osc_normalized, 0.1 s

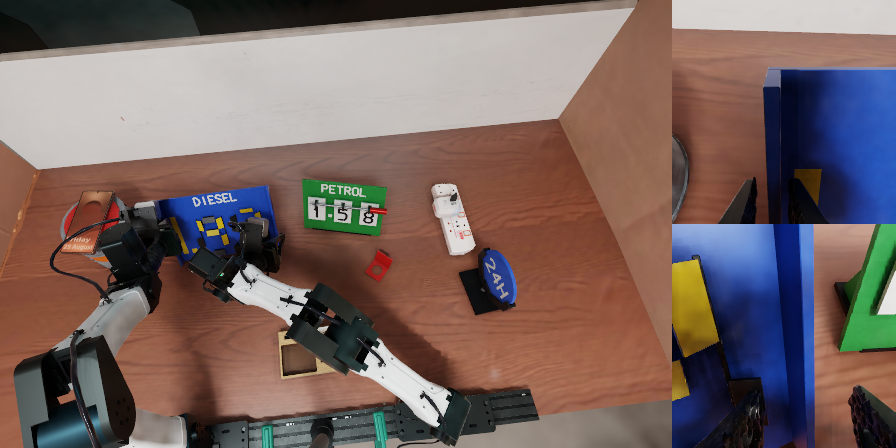R 432 83 68, 79 -41 -46, -34 -91 22, 42. L 468 332 126, 87 4 -50, 5 -100 0, 13. Camera 49 -50 878, 45 -3 -89, -10 -99 -2

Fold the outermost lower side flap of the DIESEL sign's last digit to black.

[-0.036, -0.015, 0.050, 0.001, 0.010, -0.008, 0.14, -0.017, 0.000, -0.005, -0.006, 0.006, 0.005, 0.49]
